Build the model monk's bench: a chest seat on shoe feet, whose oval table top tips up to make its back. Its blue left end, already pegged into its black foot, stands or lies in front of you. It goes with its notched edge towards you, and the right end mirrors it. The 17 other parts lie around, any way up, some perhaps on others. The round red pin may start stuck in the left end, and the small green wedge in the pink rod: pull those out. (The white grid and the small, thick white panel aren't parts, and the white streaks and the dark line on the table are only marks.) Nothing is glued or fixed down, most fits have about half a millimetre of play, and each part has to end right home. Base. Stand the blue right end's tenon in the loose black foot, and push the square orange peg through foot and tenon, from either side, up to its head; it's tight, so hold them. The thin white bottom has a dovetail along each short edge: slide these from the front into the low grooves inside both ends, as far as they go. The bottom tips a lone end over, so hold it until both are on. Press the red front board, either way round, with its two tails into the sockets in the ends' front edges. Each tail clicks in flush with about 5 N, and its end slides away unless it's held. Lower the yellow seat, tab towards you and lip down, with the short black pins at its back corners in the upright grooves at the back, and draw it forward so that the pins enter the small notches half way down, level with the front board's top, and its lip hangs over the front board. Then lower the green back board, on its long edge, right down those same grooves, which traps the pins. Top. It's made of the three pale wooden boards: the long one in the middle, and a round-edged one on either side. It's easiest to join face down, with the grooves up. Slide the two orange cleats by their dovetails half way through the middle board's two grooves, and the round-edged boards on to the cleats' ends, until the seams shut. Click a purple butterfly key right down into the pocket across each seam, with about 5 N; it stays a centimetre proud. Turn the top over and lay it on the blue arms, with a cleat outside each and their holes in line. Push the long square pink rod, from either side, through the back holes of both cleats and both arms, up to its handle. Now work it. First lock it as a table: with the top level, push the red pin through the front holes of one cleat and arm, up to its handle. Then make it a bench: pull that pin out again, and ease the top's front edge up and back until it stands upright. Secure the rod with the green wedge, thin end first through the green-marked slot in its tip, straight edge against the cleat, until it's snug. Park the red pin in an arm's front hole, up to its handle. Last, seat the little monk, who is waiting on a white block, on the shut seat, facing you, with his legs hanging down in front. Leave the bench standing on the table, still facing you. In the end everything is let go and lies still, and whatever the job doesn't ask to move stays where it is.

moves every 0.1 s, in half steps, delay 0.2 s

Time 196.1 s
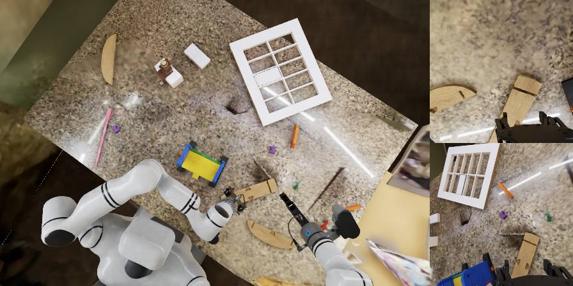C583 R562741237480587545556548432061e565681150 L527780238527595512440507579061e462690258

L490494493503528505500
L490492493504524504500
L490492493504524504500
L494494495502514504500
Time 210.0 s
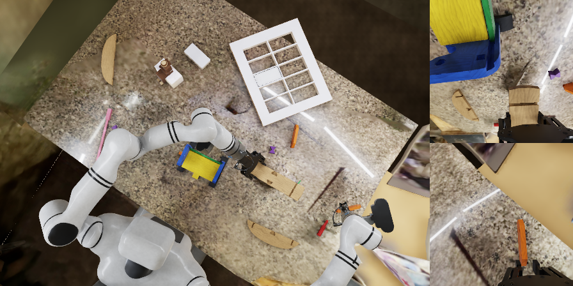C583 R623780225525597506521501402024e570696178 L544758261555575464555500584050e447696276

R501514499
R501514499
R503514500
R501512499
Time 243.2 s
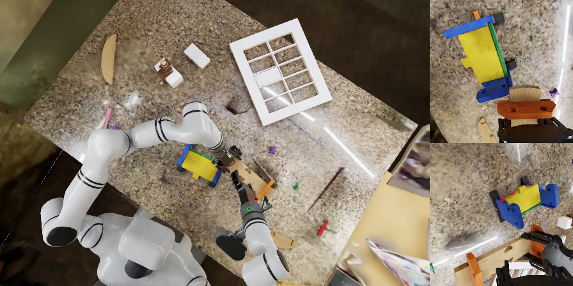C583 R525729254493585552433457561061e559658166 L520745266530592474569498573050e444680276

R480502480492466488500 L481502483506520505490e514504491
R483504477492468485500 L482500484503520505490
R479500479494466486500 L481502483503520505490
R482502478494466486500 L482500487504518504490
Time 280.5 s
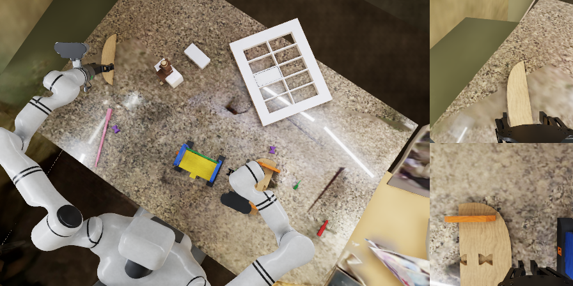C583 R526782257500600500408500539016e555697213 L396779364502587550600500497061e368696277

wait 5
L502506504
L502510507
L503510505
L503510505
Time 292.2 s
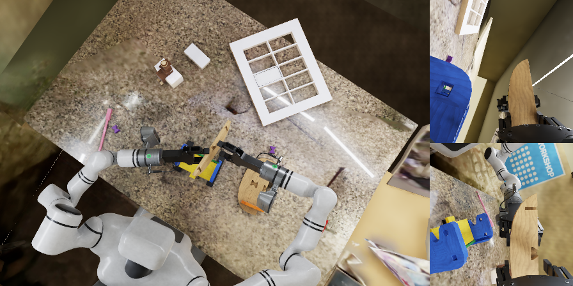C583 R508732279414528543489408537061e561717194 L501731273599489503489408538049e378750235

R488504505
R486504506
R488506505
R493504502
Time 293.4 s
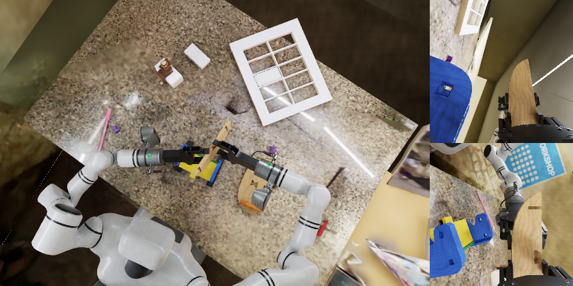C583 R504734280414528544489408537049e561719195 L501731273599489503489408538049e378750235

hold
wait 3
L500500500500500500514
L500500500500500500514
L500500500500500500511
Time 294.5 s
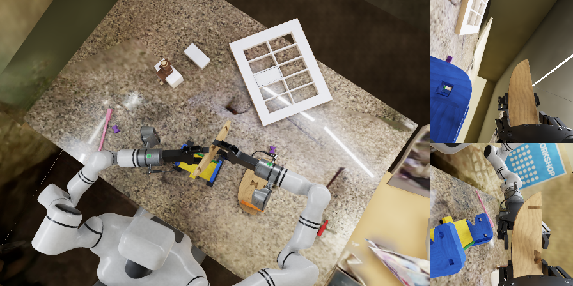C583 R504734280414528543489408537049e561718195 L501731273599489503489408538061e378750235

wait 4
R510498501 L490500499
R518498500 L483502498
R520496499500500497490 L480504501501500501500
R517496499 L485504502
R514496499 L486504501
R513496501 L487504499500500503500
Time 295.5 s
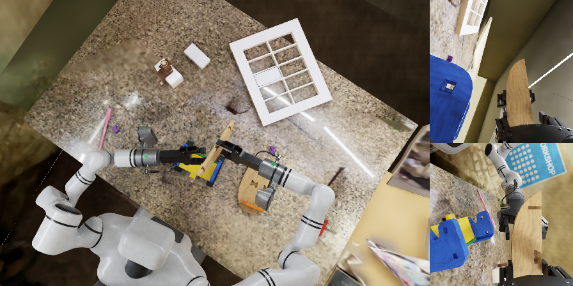C583 R508734280415529544489408538050e561717196 L498731273599489502489408538061e377750234

R513496501 L486504501
R511496499 L489504501
R507496498 L492504500
R501496499 L497502500
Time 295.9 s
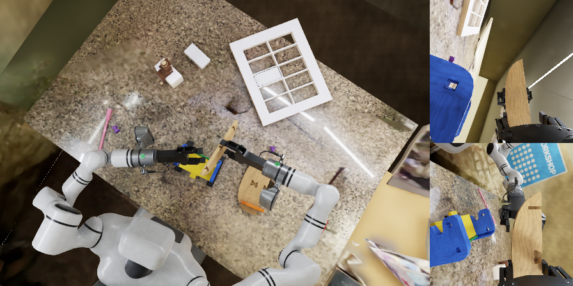C583 R511734280415529544488408538050e561716197 L496731273599490502490408537061e376749233

R500496500 L499502501
R500496500
hold
hold
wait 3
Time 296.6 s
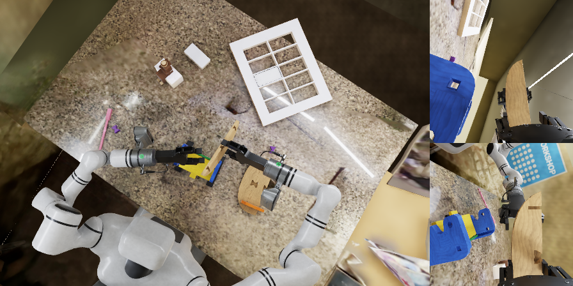C583 R511733280415529544488408538050e561715197 L496731273599490502490408537061e375749233

hold
R525508490496498486490 L498506496511508512460
R550514480494498473490 L500510492520518523460
R560520475493498469490 L513508485527522527460
R558528471493498469490 L524510482527522527477
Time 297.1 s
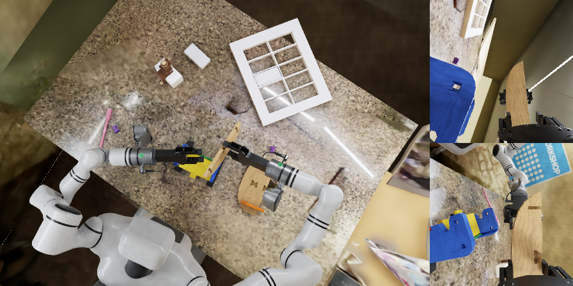C583 R514734279416535542482410539050e562713197 L495732273600495499496406535039e374747237

R556532467493496469490 L534508480526522525489
R556534464491496468490 L540510479526522525500
R555536463490496469490 L546508479527522527500
R553538462491494471490 L548508479527522527500
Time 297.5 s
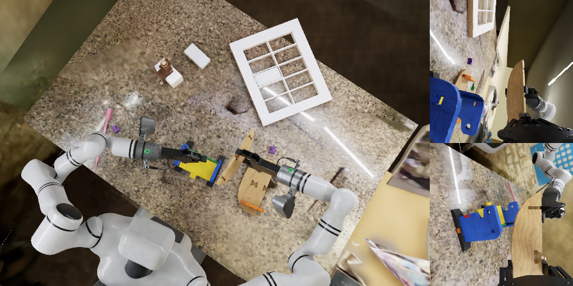C583 R526740273425554538462418543050e564704196 L500735269598516485518403519004e373737258

R552540460491494471490 L551508479528522525500e574440588
R553540462490496469490 L553510477528522525500e587440577
R531524477493498483490 L533504481519514514500
R533524476493496483490 L532504483518512516500
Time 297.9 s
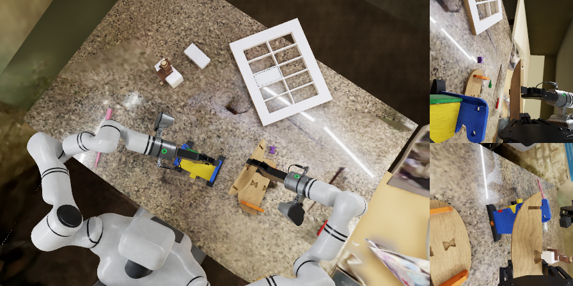C583 R536748265437571531444431546050e566699194 L510738266590537476538408499003e384724277

R543534466492494476490 L540516479520514523500
R531524477495496482490 L534502482518512513500
R534524477493496483490 L533506481516512515500
R546536469492494476490 L538522478521514524500
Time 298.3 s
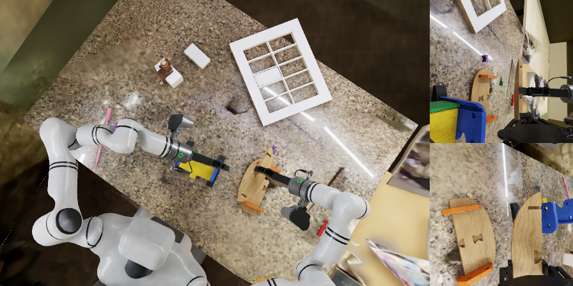C583 R543753260447581526434441547050e567697192 L517739262582551474549414484003e398714286

R534524477493498483490 L531508480516512515500
R533524478493496483490 L530512478516512515500
R546536469490494475490 L531532480521512524500
R533526478495496482490e503506494 L527514479515510516500
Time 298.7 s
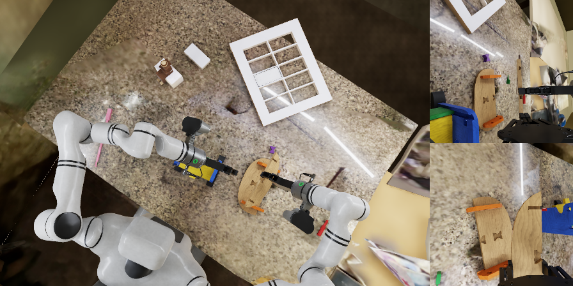C583 R550758255456588520426452547050e567695191 L523743260573564475557424470003e412705288

R531526480495496482490e503510494 L523522480516512515500
R544542469489494477490 L520546483521512524500
R530530478492496485490 L516530482515510516500
R527530481493496483490 L512534484515510516500
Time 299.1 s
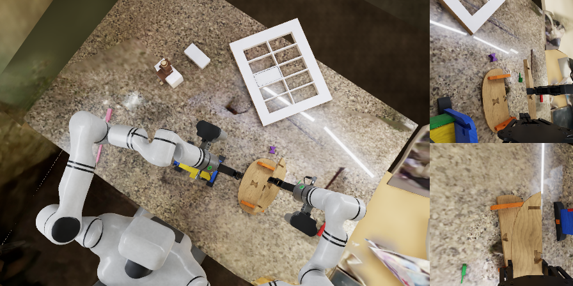C583 R558764250470594514418467546050e568696190 L528749257561577479565437457003e425698287

R538542475492492476490 L507560493521512524500
R541552472489492474490 L504570487524516527500
R534554480489492474490 L498572487523514526500
R518538489493494483490 L497546489515508516500
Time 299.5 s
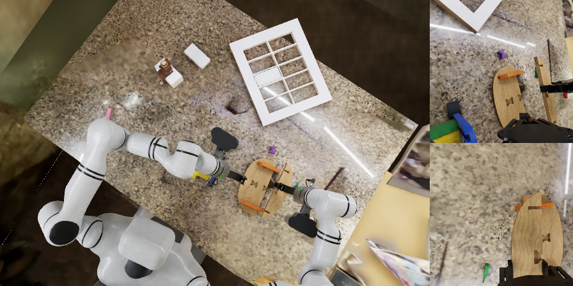C583 R566772245484598507412482544049e568696189 L530759256547587486569454444003e438694282

R505532494497496489490 L494542492514508515500
R504534496497498489490 L490550502517510517500
R501534496495496490490 L487552499515510519500
R500522500497496495490 L493530496509506511500
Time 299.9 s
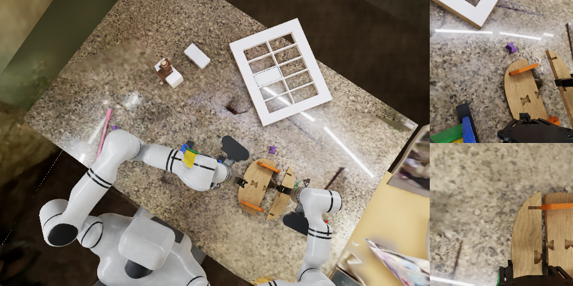C583 R570779243496600502409495541049e567698189 L528770256535594495570471435003e448693275

R496518502 L497524495505502507500
R495516503 L499526499
R496516502 L497526497503504503500e508522491
R497514500 L498520496
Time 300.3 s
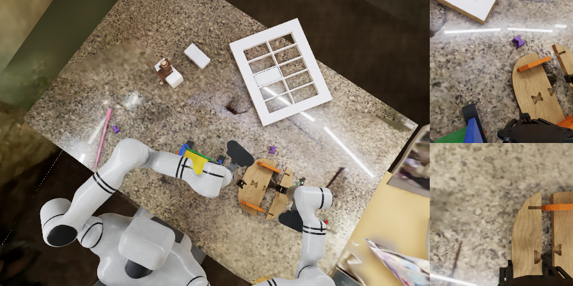C583 R569784243499600501408499540049e567700190 L527776256528596500570480431003e452695271

R497512500 L497518495
R499514499 L498516496
R497514500 L500516497
R497514500 L500518497
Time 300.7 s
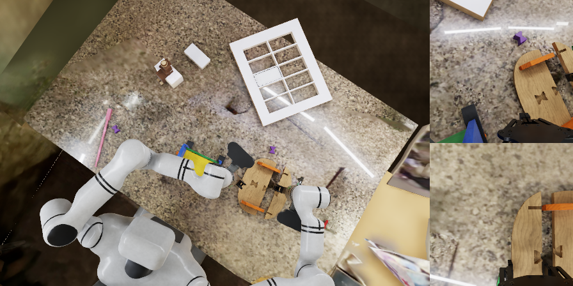C583 R569786243499600501408499540049e567702191 L527780256527596500569481430003e453698270

R497514500 L501516499
R499510499 L500510497
R499504499 L500506497
hold
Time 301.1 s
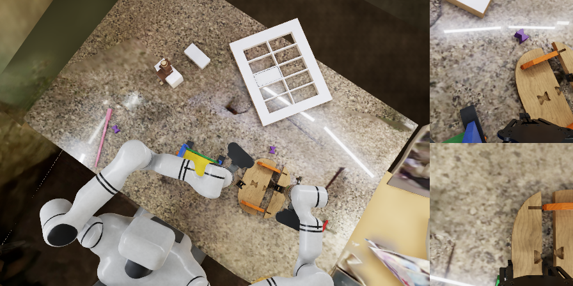C583 R568788243499600501408499539049e567703191 L527782256527596500569481430003e453699270

hold
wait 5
R499506501
R496512502
R496510502
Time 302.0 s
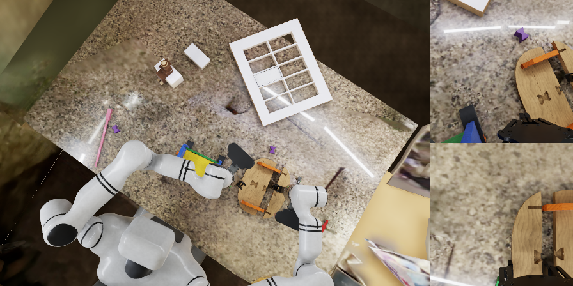C583 R568788243499600500408499540049e566703191 L527783255527596500569481430003e453700270

R497506500
R499506501
R500506500
hold
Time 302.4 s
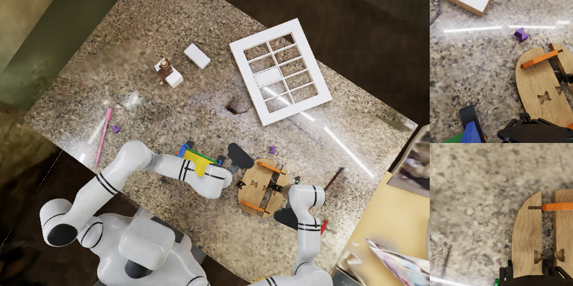C583 R567790243499600500408499540049e566704191 L527783255527596500569481430003e453700270

hold
hold
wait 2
R500500500500500500514
R500500500500500500506
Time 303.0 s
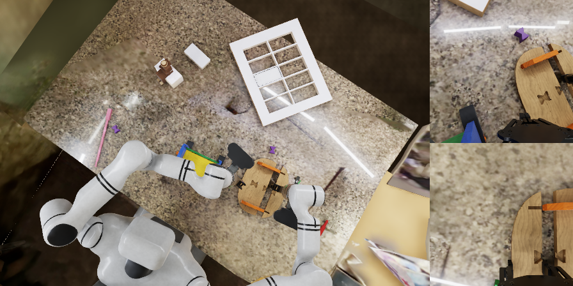C583 R567791243499600500408499540049e566704191 L527783255527596500569481430003e453700270

hold
hold
hold
hold
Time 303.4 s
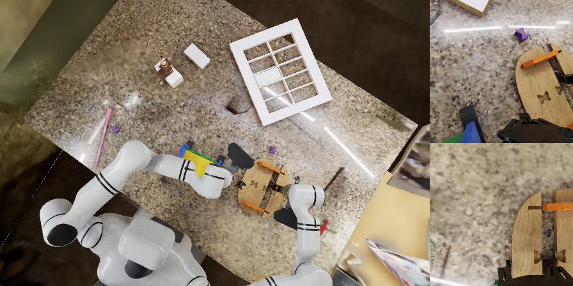C583 R567791243499600500408499540055e566704191 L527783255527596500569481430003e453700270

R500494500
R500488500
R500490500
R500488503
R499486501
R499482501
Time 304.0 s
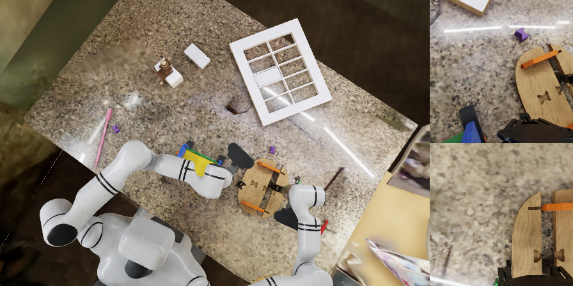C583 R567789243499600500408499540055e566704191 L527783255527596500569481430003e453700270

R500484500
R501488501
R500494500
hold
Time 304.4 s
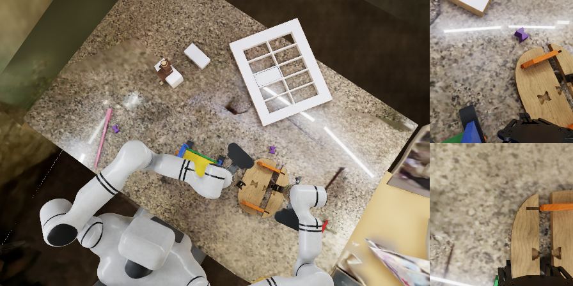C583 R567787243499600500408499540055e566703191 L527783255527596500569481430003e453700270

hold
hold
R509498492500500500460 L500508500
R517500483500500500460 L501516501
R524500479499500499473 L500520500
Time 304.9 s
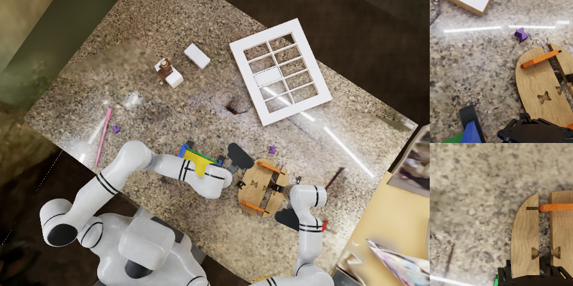C583 R568787243499600500408499540049e567702191 L527783255527596500569481430003e453700269

R524500479500500500492 L501522499
R513500488 L501514499
R513502488 L501512499
R515500489 L500512500501500501500
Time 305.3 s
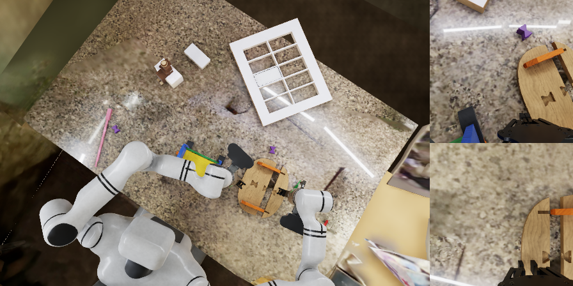C583 R571787239499600500408499539016e568702188 L528787255527596500569481430003e454702269

R516500488 L499512499
R509500492 L501506499
R508500494
R509500492
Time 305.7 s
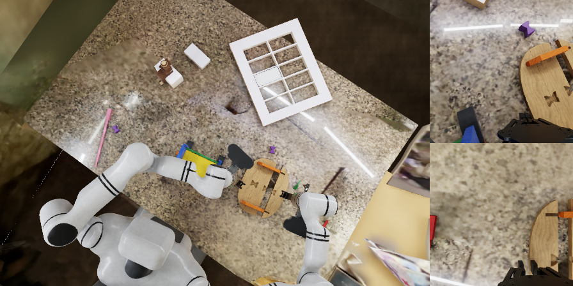C583 R574787237499600500408499539016e568701186 L527789256526597501569482430003e454703268

R511500491
R511500491
R510500495
R507500498
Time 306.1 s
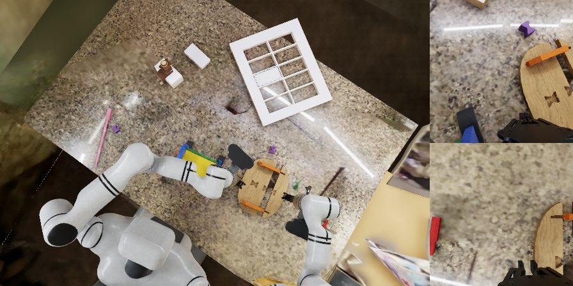C583 R576787235499600500408499539016e568701184 L528789256526597501569482430003e454703268

hold
hold
hold
R499504501 L501502499
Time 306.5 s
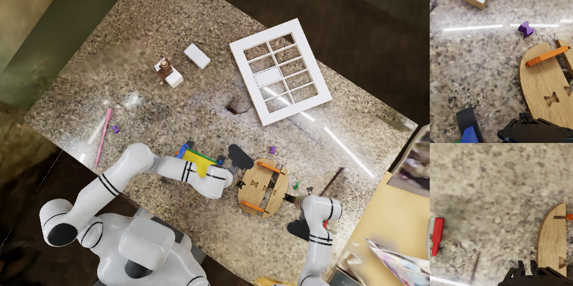C583 R577787235499600500408499539016e569701184 L528789255526597501569482430003e454703268

R496510502 L504504498
R496514502 L505506497
R496516502 L505506497
R496510502 L503504497
R497508500 L503502497
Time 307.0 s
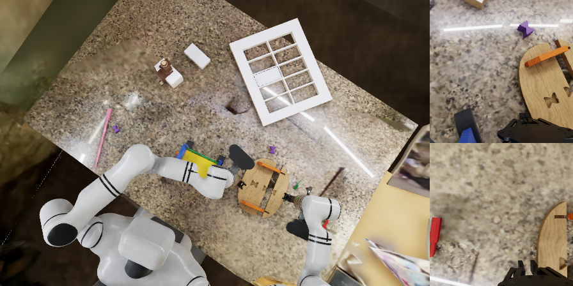C583 R576788235499600500408499539016e568702184 L529790255526596501569482430003e455703267

R497510500 L504504498
R494512500 L504502498
R494510500
R493506502
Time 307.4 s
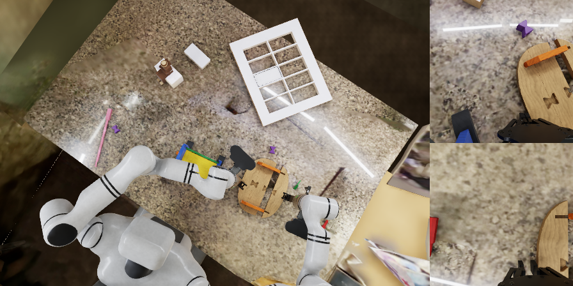C583 R576790236499600500408499540016e568703184 L529791255526597501569482430003e455704266

R492504503
R489502503 Le500488503
R490502505 Le500486503
R488500505 L502496504
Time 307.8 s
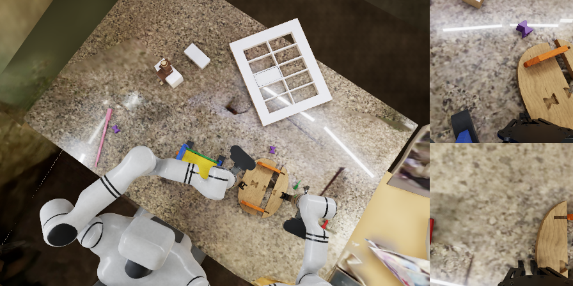C583 R575791236499600500408499540016e568704184 L529791254526597501569482430003e456704266

R486500506 L502498504
R490500505
R489502503
R486502504
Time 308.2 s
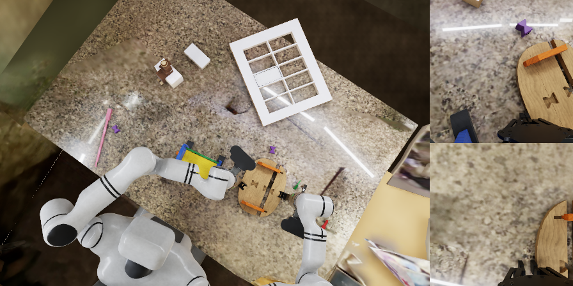C583 R573791237499600501408499540016e568704185 L529791254526597501569482430003e456702266

R489500503
R489500503
R488500505
R489502503
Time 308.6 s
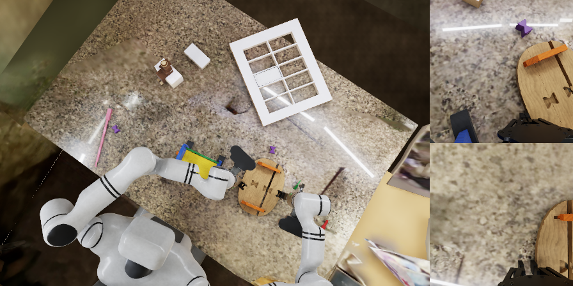C583 R571791237499600501408499540016e568704185 L529791255526597501569482430003e456702266

R493502502
R493500502
R492500503
R492500503 L501500499
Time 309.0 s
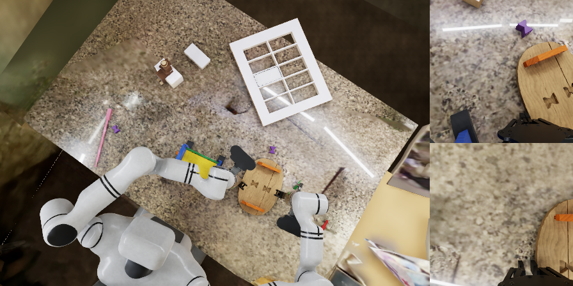C583 R570791238499600500408499540016e568704186 L529791255526596501569482430003e456702266

R492500503 L504500498e504488498
R489500503 L505500497e507488495
R492502503 L507496498
R492502503 L505496497
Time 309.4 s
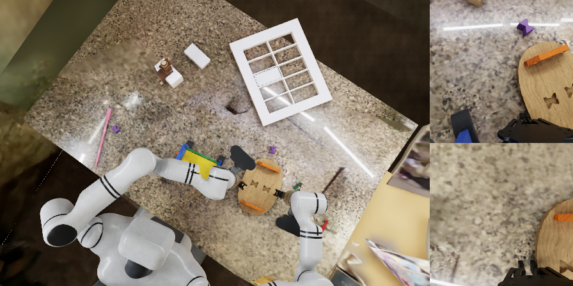C583 R569791238500600500408500540015e568704186 L529791255525597501570482430003e456701266

R492500503 L505498497
R492500503 L505498497
R492500503 L505498497
R492500503 L505498497
R492500503 L505498497
R493500502 L507498495
R493500502 L507498495
R493500502 L504498496
R493500502 L504498496
R493500502 L504498496499500499505
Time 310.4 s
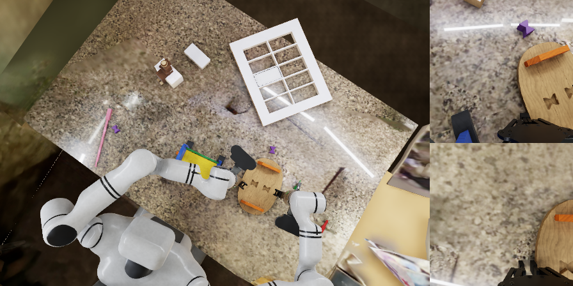C583 R569791238500600500408500540014e568704186 L529791255525597501570483430002e457701266

R495500503 L505498497499500499505
R495500503 L504498496
R493500502 L504498496
R493500502 L505498494
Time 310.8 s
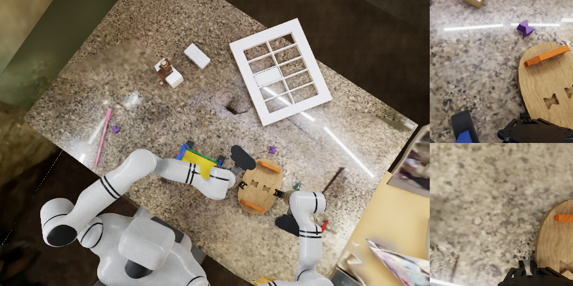C583 R569791238500600500408500540014e568704186 L529791255525597501570483430002e457700266

R493500502 L504498496
R493500502 L504498496
R493500502 L505498494
R500482500 L496482499
R508464497 L489464503
R512446508503498500500 L490454505
R513440512504496498500 L491456508
R505448537510492495500 L495472503
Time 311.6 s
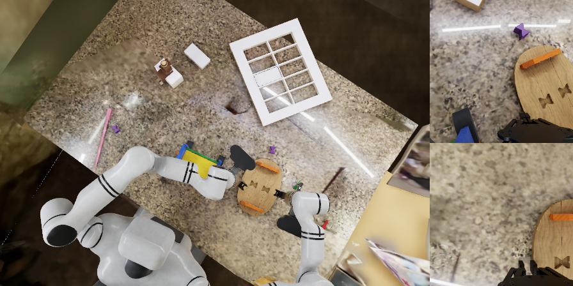C583 R569786238498600500408498539014e568702186 L529787255527596500569481430003e455698267

R500460554511490494500 L497488503
R495468560511490494500 L497496500
R494478564512490495500
R490488569512490495500 L499498499
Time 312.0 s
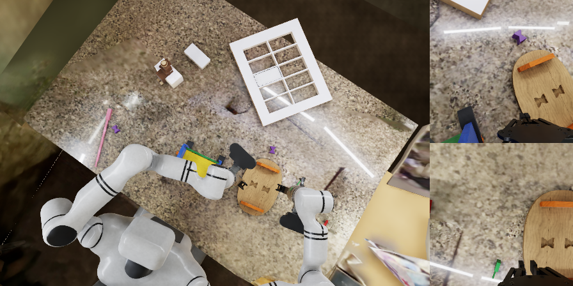C583 R569777246500600507406498533014e568698189 L529782255527596501569481430003e455695268

R488492567511490497500
R485500567510490495500 L496502499
R487506569510492495500 L493506499
R484508563508492497500 L492508500
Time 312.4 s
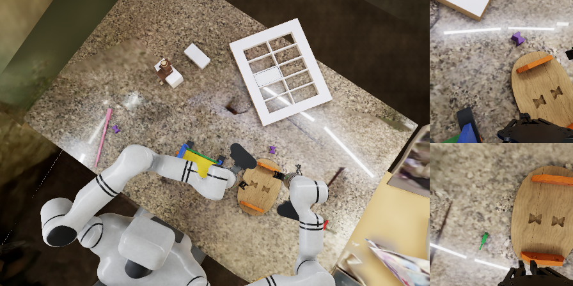C583 R566774260502599515403498526014e565697196 L529781255527596501569481430003e455695268

R492506539505496497500 L492506500
R493508529505496497500 L492506503
R496510529505496497500 L492506503
R493510529504496498500 L493506505
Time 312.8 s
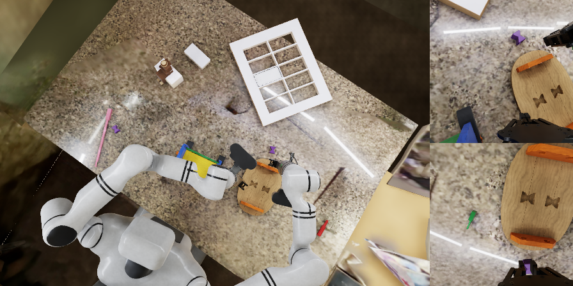C583 R563776271503598521402498521014e562699202 L529781255527596500569481430003e455695268

R496508523 L493504505
R497506519503498497500 L493504505
R499506516 L493504505
R501506511503498497500 L495504506
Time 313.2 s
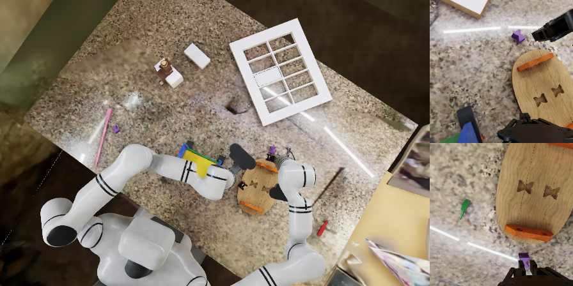C583 R561777276503597524402499519014e561700204 L529782255527596500569481430003e455695268

R501506511 L496504504
R501506511 L495504503
R501504511501498499500 L495504503
R503502508 L495504503
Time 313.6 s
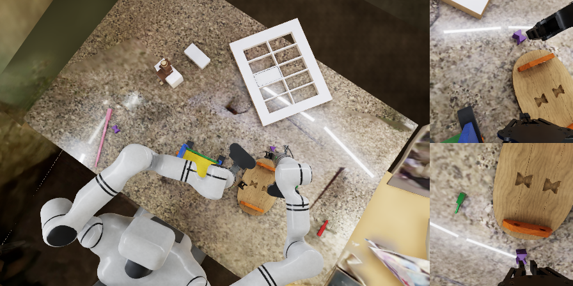C583 R560778279504597525402499518014e560701206 L529782255527596500569481430003e455695269

R506502503 L495504503
R506500500 L495504503
R506500500 L495504503
R506500500 L495504503
